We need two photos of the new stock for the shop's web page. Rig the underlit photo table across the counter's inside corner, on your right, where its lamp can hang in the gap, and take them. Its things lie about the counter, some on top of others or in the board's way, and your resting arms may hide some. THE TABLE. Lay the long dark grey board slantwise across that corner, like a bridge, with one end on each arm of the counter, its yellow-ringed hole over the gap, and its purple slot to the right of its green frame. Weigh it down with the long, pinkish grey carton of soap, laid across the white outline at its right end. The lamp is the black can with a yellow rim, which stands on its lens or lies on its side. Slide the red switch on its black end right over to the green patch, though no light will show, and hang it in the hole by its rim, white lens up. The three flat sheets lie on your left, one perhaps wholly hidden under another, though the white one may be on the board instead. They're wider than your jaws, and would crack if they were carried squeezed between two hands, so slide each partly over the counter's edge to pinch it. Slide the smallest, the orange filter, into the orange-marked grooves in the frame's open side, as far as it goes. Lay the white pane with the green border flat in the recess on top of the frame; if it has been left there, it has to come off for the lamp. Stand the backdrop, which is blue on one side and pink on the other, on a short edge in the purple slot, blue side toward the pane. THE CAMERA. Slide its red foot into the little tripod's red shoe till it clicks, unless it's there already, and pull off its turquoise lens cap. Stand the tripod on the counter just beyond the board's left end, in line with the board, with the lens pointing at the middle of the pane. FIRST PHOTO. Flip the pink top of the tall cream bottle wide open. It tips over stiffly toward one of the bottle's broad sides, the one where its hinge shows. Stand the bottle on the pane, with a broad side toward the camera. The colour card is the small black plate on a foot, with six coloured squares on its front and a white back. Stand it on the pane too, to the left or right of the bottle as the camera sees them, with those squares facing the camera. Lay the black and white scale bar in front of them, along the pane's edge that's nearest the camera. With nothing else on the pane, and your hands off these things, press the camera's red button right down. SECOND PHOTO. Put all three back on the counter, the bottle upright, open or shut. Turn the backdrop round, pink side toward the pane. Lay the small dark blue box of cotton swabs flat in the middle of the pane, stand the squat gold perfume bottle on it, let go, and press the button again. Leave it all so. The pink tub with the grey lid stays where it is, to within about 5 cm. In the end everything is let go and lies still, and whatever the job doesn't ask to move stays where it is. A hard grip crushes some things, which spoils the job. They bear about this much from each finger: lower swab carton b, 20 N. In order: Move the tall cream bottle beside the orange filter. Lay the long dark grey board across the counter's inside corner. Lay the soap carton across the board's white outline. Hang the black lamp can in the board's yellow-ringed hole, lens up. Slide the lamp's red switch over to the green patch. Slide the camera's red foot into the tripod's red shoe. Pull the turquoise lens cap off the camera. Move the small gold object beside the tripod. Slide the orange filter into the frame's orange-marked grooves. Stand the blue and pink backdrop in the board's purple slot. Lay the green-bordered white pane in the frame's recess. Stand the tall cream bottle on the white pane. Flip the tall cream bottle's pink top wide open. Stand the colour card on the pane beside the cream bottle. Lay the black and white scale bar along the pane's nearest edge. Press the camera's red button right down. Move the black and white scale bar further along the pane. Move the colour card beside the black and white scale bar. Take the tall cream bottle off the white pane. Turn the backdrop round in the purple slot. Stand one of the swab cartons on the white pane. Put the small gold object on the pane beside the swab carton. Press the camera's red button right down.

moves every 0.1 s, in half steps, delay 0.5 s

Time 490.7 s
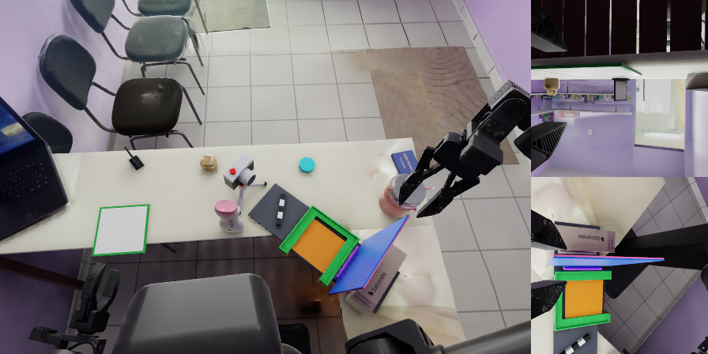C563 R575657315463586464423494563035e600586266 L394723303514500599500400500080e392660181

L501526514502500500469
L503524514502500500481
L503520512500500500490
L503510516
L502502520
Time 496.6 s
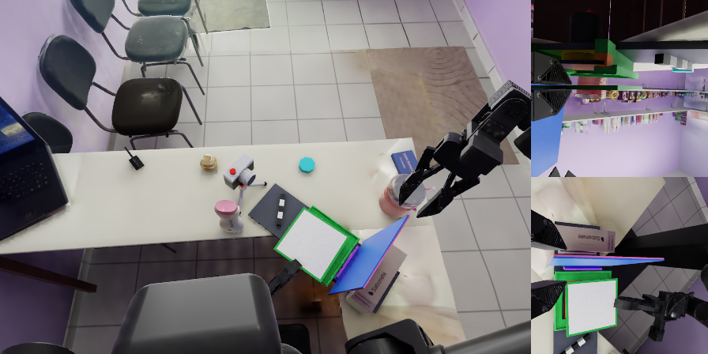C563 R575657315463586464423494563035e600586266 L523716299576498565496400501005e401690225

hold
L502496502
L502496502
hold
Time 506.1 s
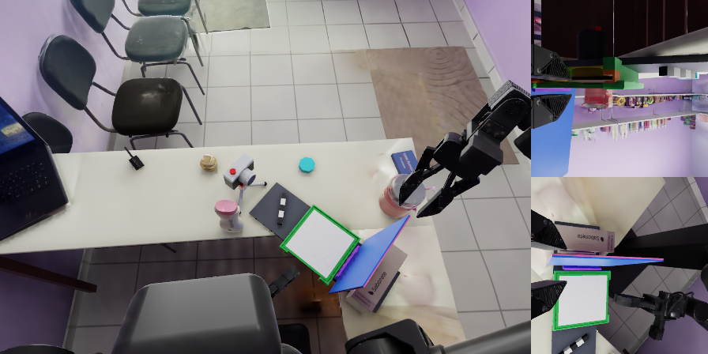C563 R575657315463586464423494563035e600586266 L521721296578500563500400500017e397689229

L408456500563526511500e410456530
L380460482578540519500e389434538
L374478459574550526500e389418536
L382498456556546525500e408420530
L417508471534530519500e441444519
L463506493513512509500e477474508
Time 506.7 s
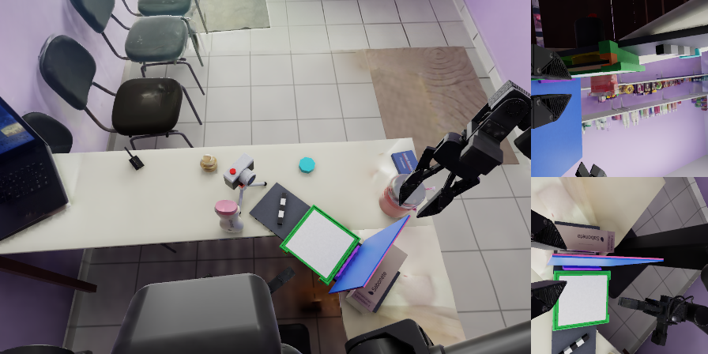C563 R575657315463586464423494563035e600586266 L515715294583489555500402481017e391685230

L492500503
hold
hold
hold
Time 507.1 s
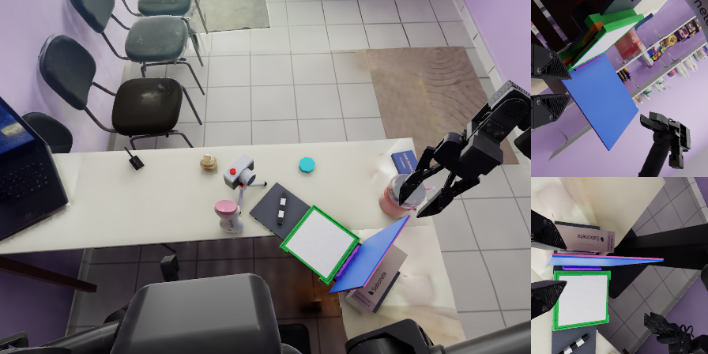C563 R575657315463586464423494563035e600586266 L492711285597484519499421439017e372672236

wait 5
L486494519514504505500e495492512
L448476571548516516500e479472538
L395456635583526535500e463444565
L347436688603528552500e454418576
L320416702600522562500e455406566
L327406683581512559500e462412545
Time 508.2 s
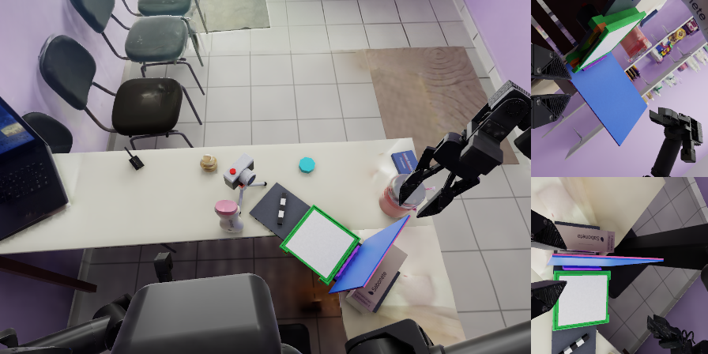C563 R575657315463586464423494563035e600586266 L489711285598486514498424435017e369668238

L378422623552504540500e476438526
L446460555521500516500e491472509
L487492511
hold
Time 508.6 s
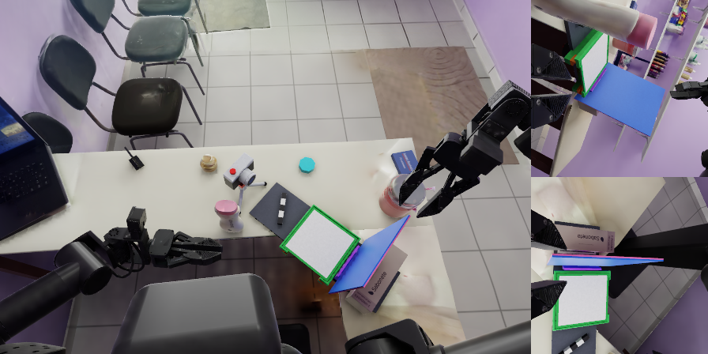C563 R575657315463586464423494563035e600586266 L467703309599513491496470405017e363658249

hold
hold
L510508499500500500540
L522510500500500500540
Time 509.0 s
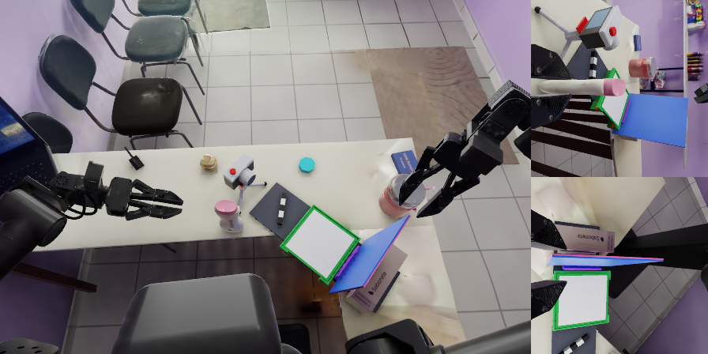C563 R575657315463586464423494563035e600586266 L447690330593537495495500400017e359647254

L530512497500500500535
L532510497500500500517
L532510495500500500507
L532508495
L526508496
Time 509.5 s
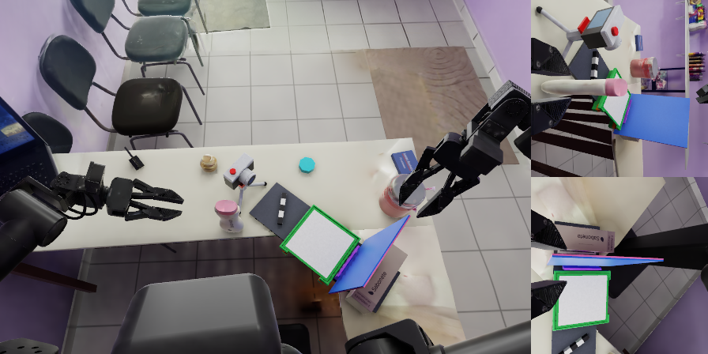C563 R575657315463586464423494563035e600586266 L448691330592538496495500400035e359648254

L526508498
L528508498
L532508497
L532510497500498498500
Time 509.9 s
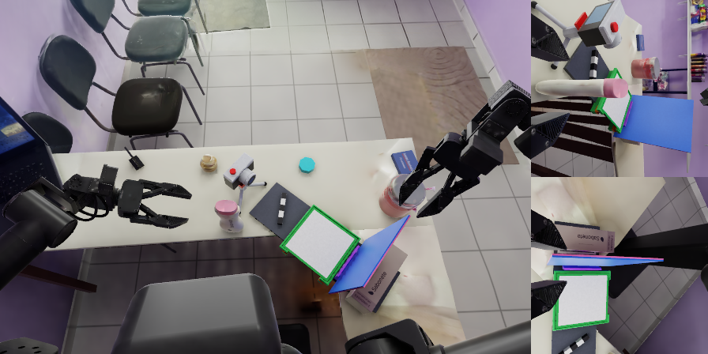C563 R575657315463586464423494563035e600586266 L453694330592538496496500400060e360650255

L532510497
L528510494
L528510494
L530510495
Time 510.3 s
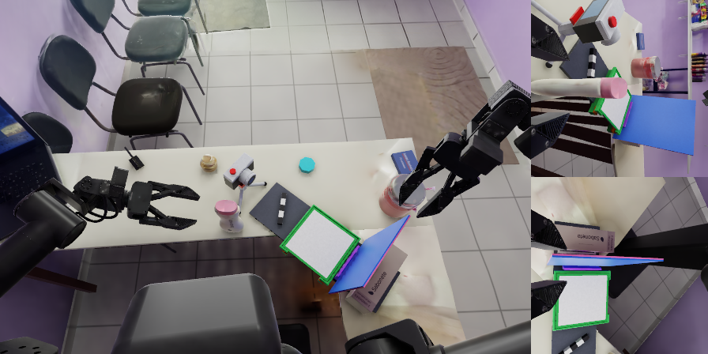C563 R575657315463586464423494563035e600586266 L458696330592538496496500400060e362652256

L532510495498498500500
L532510495
L530510493
L524508496
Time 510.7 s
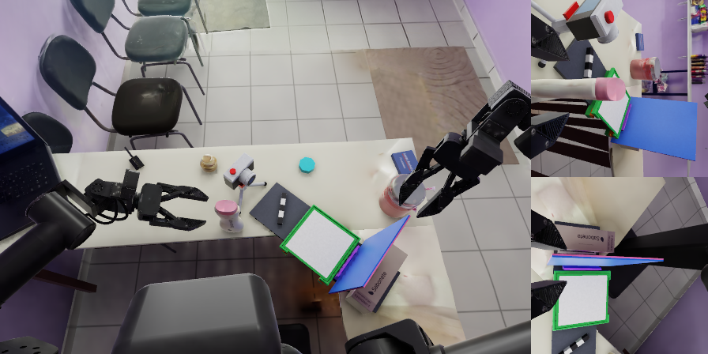C563 R575657315463586464423494563035e600586266 L463698330592538497497500400060e363655258

L524506496
L528508498
L530508497
L526506498
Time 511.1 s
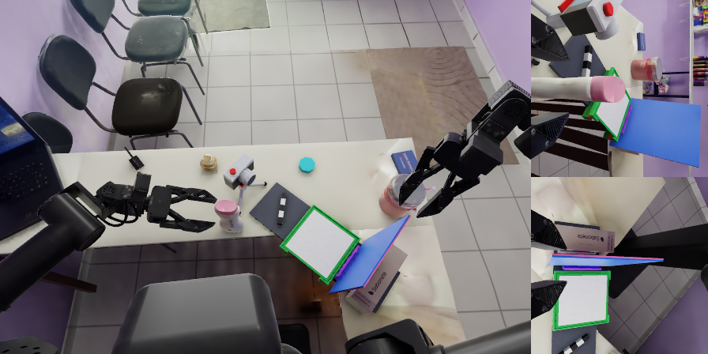C563 R575657315463586464423494563035e600586266 L469700329592538498498499400060e365657259

L522506498
L522506498
L520506500
L518506500
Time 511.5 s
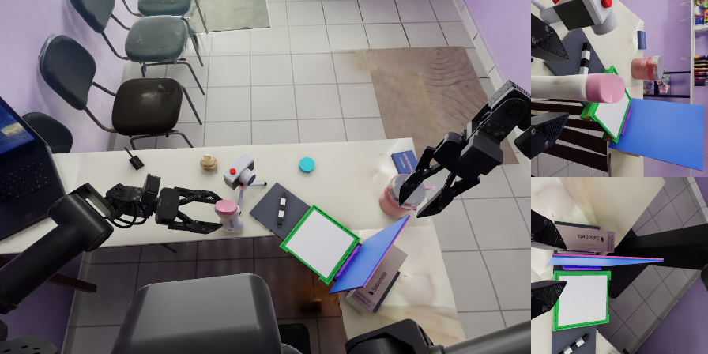C563 R575657315463586464423494563035e600586266 L473702329592538498498499400060e367659260

L516506501
L512504499
L506500499500498498460
L502500500500498500460
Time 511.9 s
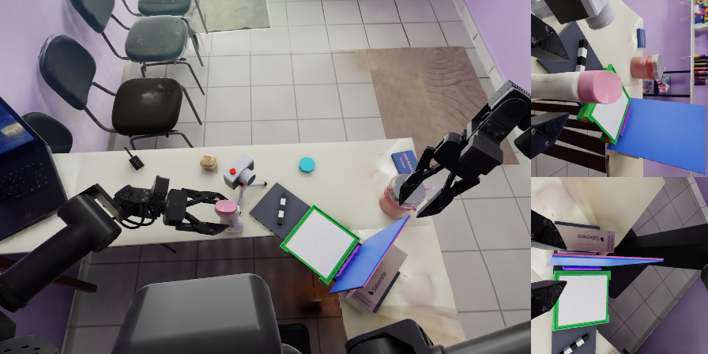C563 R575657315463586464423494563035e600586266 L478704329592538498498499400060e369661261

L502500498500500500460
L500500498500500500466
L500500498500500500471
L500500498500500500471
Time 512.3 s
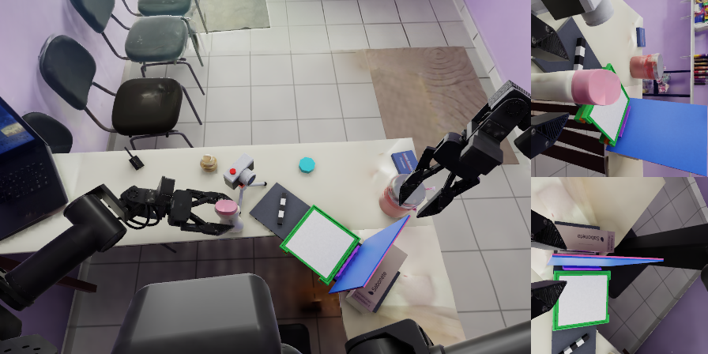C563 R575657315463586464423494563035e600586266 L480704329592538498498499400057e370662262

L500500498500500500471
L500488500
L500476500
L500466502
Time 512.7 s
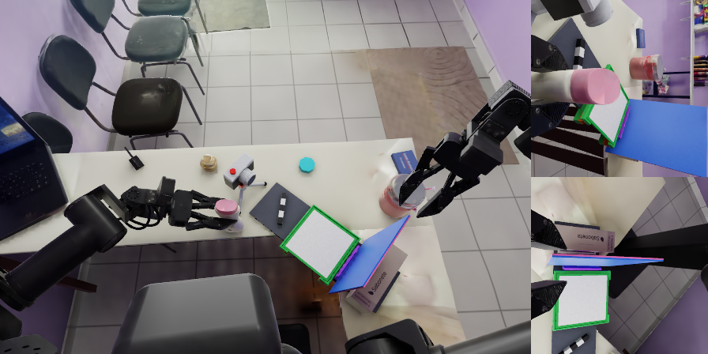C563 R575657315463586464423494563035e600586266 L480704329593538499499499400030e370662262

L500462504
L500474504
L500484504
L500492504
L502492504
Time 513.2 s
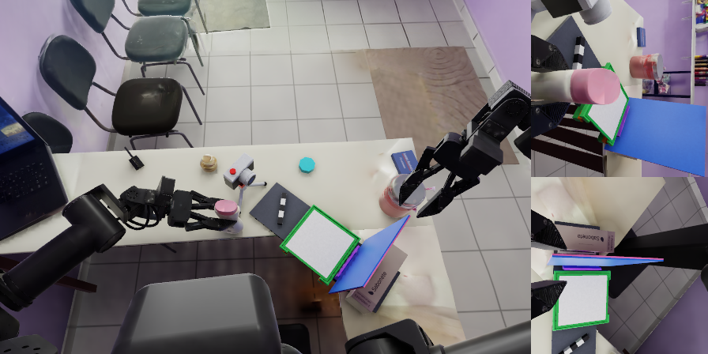C563 R575657315463586464423494563035e600586266 L480703328592538498499498400030e370662261

L502492504
L502492504
L502494502
hold
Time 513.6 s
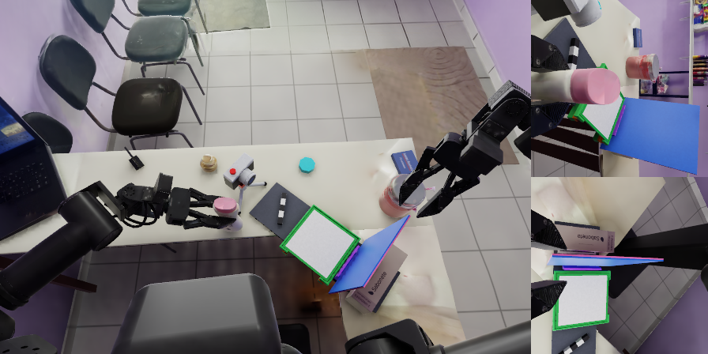C563 R575657315463586464423494563035e600586266 L480699328592538498499499400030e369660262

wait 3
L504498502500496498490e501506494
L517490507499486494490e502516480
L527484508497472492490e507530459
L525480506497462490490e507540439
L506480505495454492490e507542421
L482488506494448497490e509538411
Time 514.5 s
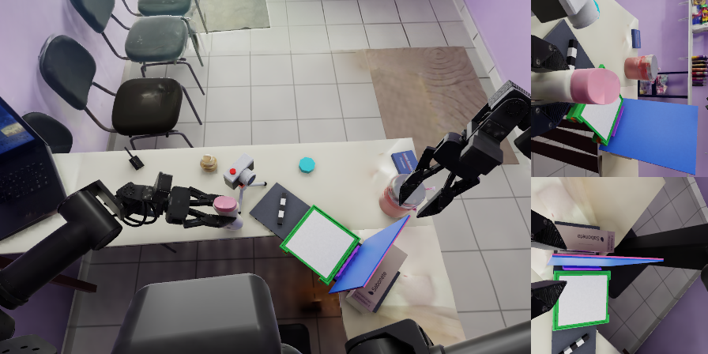C563 R575657315463586464423494563035e600586266 L480698329592538499499500400030e369661261

L460492503496448500490e508530407
L446500499496454504490e507520411
L447506492497464506490e506510427
L465506491496478504490e504504451
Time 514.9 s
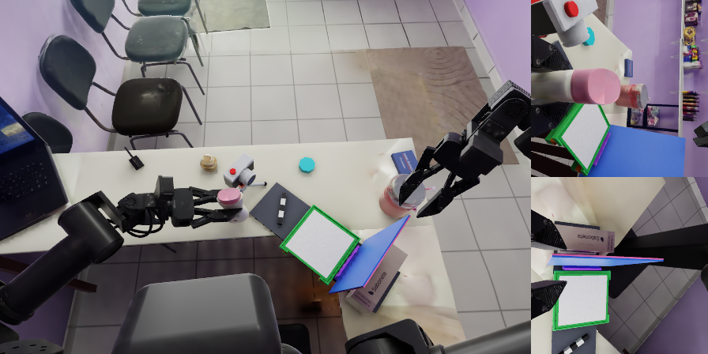C563 R575657315463586464423494563035e600586266 L483694334591534522524500403030e370665253

L487504491498492500490e502502478
L497502494
L502502496
hold
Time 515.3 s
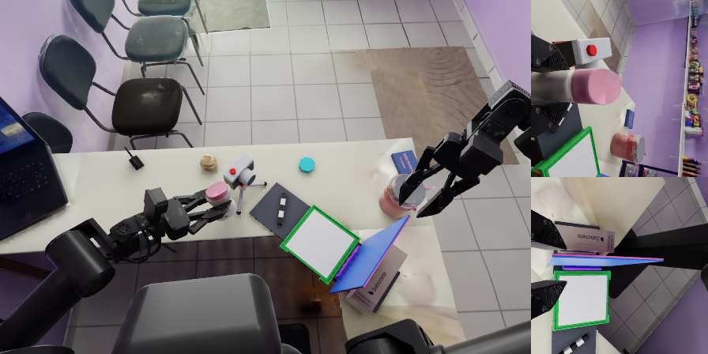C563 R575657315463586464423494563035e600586266 L474692337577537553557500418030e371671238

hold
hold
R480504524499512506540
R460506548499524514540
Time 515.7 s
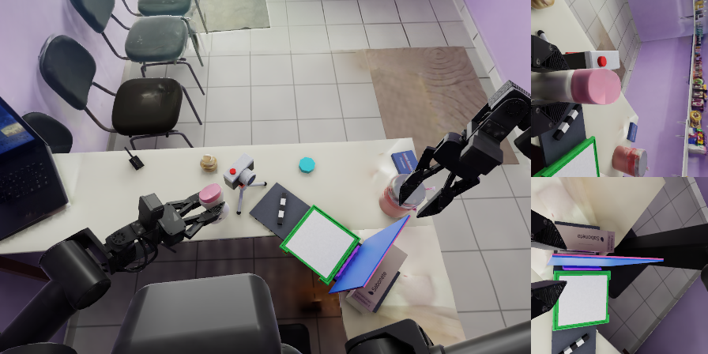C563 R575657315463586464423494563035e600586266 L471692335573538557562500422030e371671232

R467508539499520510531
R467508537497520510513e486496521
R456506550499528514500e484494523
R471512537497522508500
R466510531497520510500
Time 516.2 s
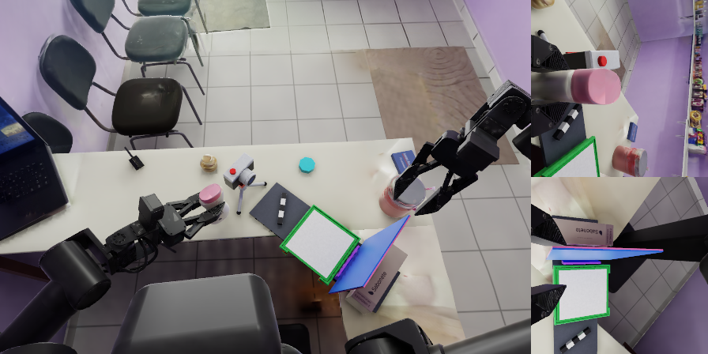C563 R572657318458584466427491568054e600586268 L471692335573538557562500422030e371671232

R449510538497526514500
R460508525497520510500
R458510520497520510500
R442510525499526514500
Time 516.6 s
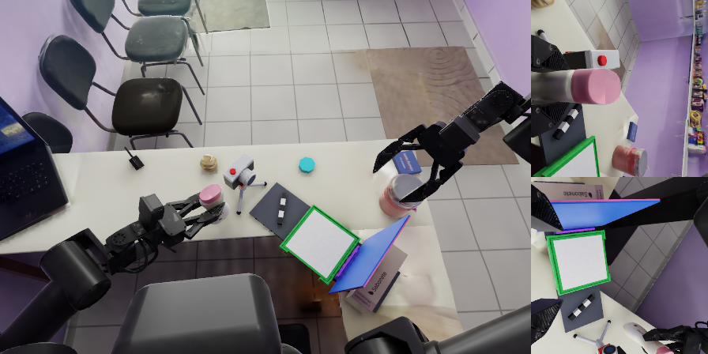C563 R564658327445580474441485579075e598586271 L471692335573538557562500422030e371671232

R453506514499520510500
R450506506499518510500
R437506509499524512500
R446508503497520510500
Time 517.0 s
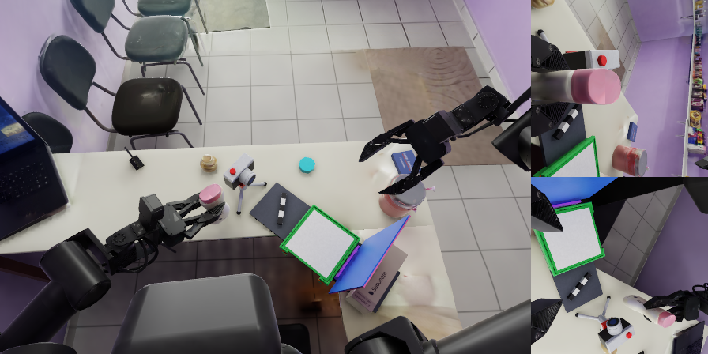C563 R555660335435574483456482588075e597586272 L471692335573538557562500422030e371671232

R446506501497520512500
R436508505497524514500
R442508499499520510500
R440508499499520510500
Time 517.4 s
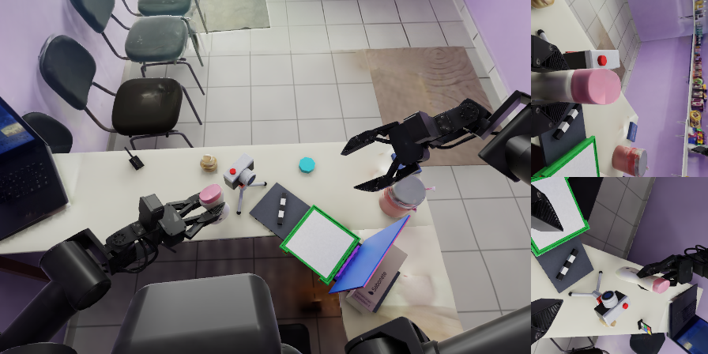C563 R544661339427568495474479594075e597584271 L471692335573538557562500422030e371671232

R434508502497524512500e503500492
R442508499497520512500e505504494
R438504499499520514500
R432506504499524514500
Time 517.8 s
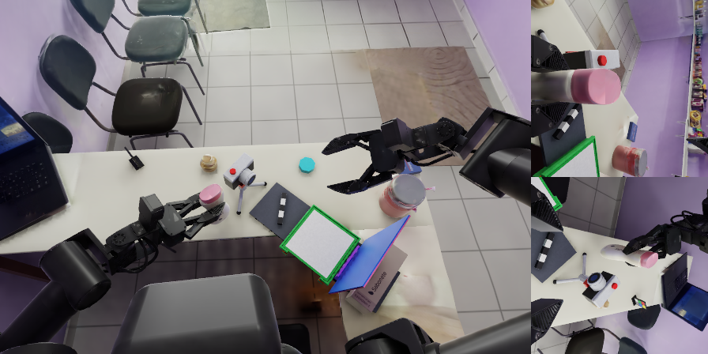C563 R532663341421561507492478597075e597581269 L471692335573538557562500422030e371671232

R440508497497518512500
R437510495497518512500
R430512498497524514500
R439510489497518512500
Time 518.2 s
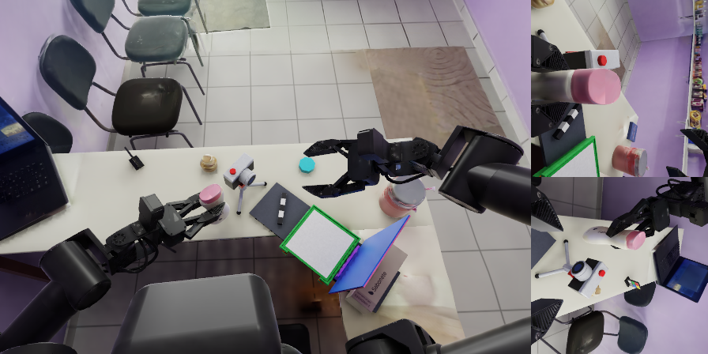C563 R520665342419554521510479597075e597581268 L471692335573538557562500422030e371671232

R440512483497520512500
R432512484497526514500
R444510477495516512500
R447510470495518512500
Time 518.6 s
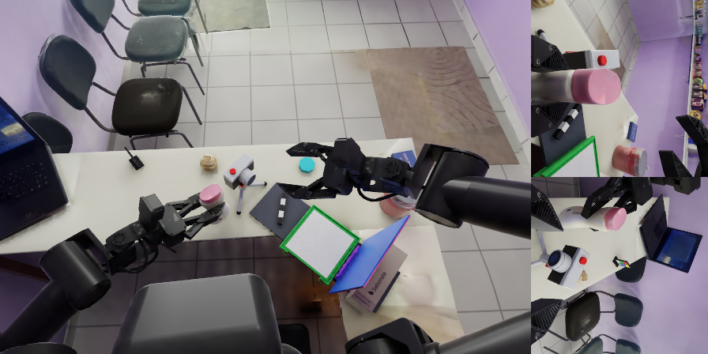C563 R507666344419546535529480594075e596582270 L471692335573538557562500422030e371671232

R441510469497526514500
R446510460497514512500
R450510458495514512500
R453508462497522512500
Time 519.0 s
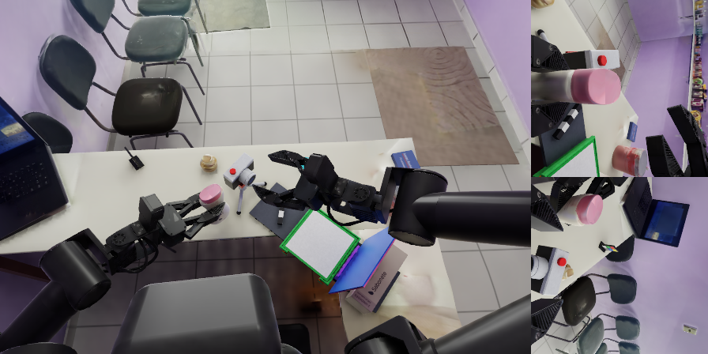C563 R495667343422539549546484587075e595586275 L471692335573538557562500422030e371671232

R450510454495516512500
R467510469495506508500
R476508476497506506500
R478502482501512506500
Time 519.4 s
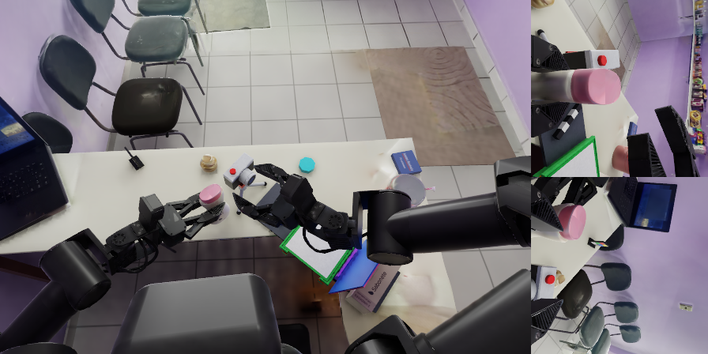C563 R486668338428533561561489578075e593592283 L471692335573538557562500422030e371671232

R472504474499508508500
R476504478497506506500
R483504483496504504500
R485502487498504504500
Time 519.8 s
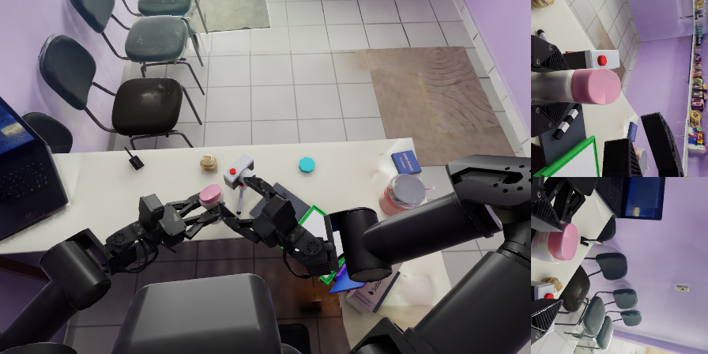C563 R480670333433529568570494571075e588600291 L471692335573538557562500422030e371671232

R489502489
R487500489500502504500
R489500491500504504500
R489502491498504502500
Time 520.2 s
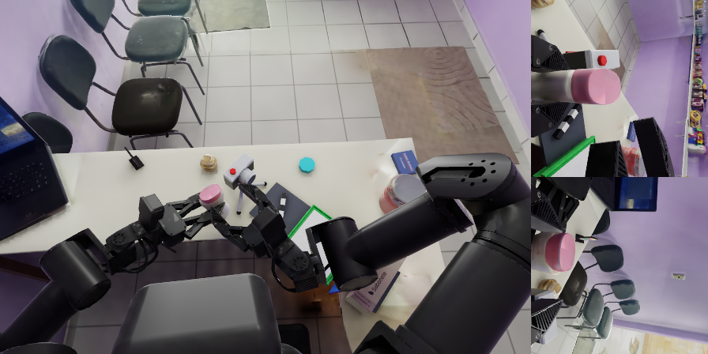C563 R476670330437527573575497566075e583606297 L471692335573538557562500422030e371671232

R492500495
R496500496
hold
hold
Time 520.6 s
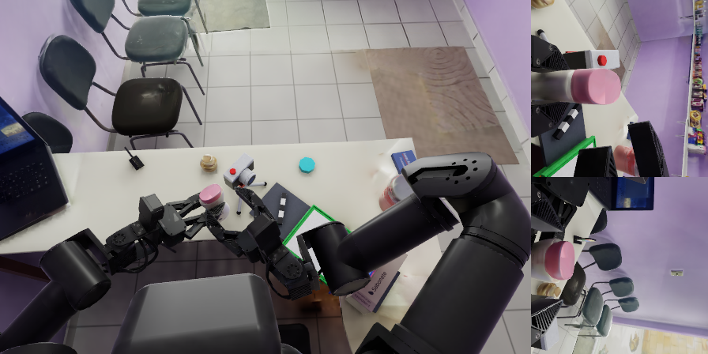C563 R474670328439526575577499564075e580609299 L471692335573538557562500422030e371671232

hold
hold
R489504513
R480508524500502500500
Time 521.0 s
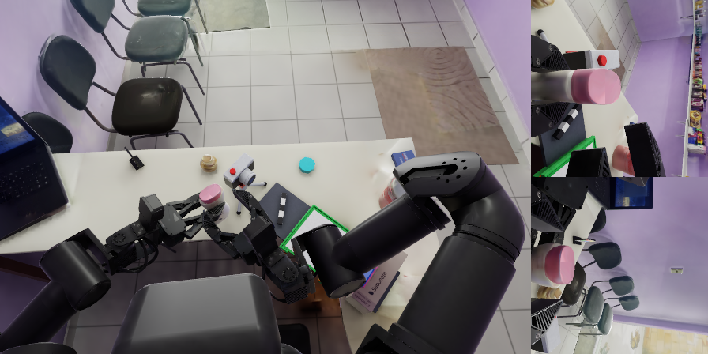C563 R473670327440526575578500563075e578611301 L471692335573538557562500422030e371671232

R478506526
R482504520
R487502515
R491504513
R491504513
R493504513
R493502511
